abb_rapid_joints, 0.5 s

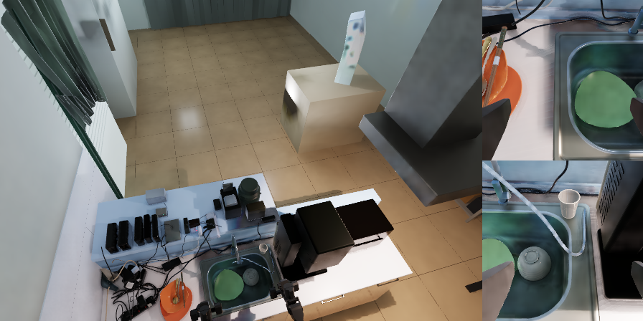R joints 1 69 76 -45 0 -1, 351 -242 291, 79 1 -61, 2 -100 1, 86. L joints -1 70 75 -45 0 -1, 351 243 279, 77 -2 -64, -1 -100 1, 86. Camera -65 126 2064, 64 -16 -75, -25 -97 0
T_ROB_R: MoveAbsJ [1.0,68.9,75.7,-44.6,0.2,-0.5], vmax, fine, tool0;
T_ROB_R: g_MoveTo 86.0;
T_ROB_L: MoveAbsJ [-0.6,69.6,75.0,-45.2,0.5,-0.9], vmax, fine, tool0;
T_ROB_L: g_MoveTo 86.0;

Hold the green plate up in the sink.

T_ROB_R: MoveAbsJ [5.8,72.4,70.3,-38.9,1.6,7.1], vmax, fine, tool0;
T_ROB_R: g_MoveTo 41.0;
